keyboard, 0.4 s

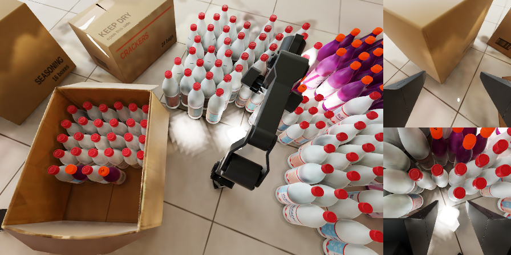R 270 534 355, 24 93 29, 77 0 -64, 43. L -723 470 293, -14 64 75, 98 1 18, 86. Camera 757, 1 92 40, 100 -1 0

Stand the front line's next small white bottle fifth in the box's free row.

R> d14 f6 s2 e3
